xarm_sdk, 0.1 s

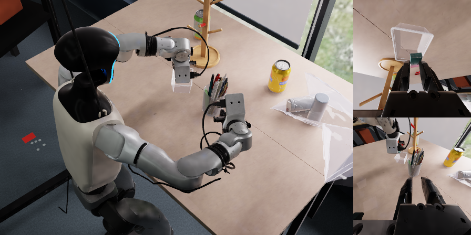R 348 -147 169, 44 80 -40, 87 -49 -1, 18. L 397 152 82, 20 32 -93, -85 52 0, 18. Camera -222 -687 1069, 37 52 -77, 81 -58 0
right.set_servo_cartesian([348.3, -147.3, 169.0, -178.5, -66.2, 59.6])
right.set_gripper_position(191)
left.set_servo_cartesian([397.2, 151.7, 82.2, -179.8, 22.1, -121.3])
left.set_gripper_position(183)

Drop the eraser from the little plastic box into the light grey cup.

right.set_servo_cartesian([348.4, -147.4, 169.2, -178.4, -66.2, 59.4])
right.set_gripper_position(189)
left.set_servo_cartesian([395.9, 142.8, 97.6, -174.9, 11.7, -114.4])
left.set_gripper_position(0)
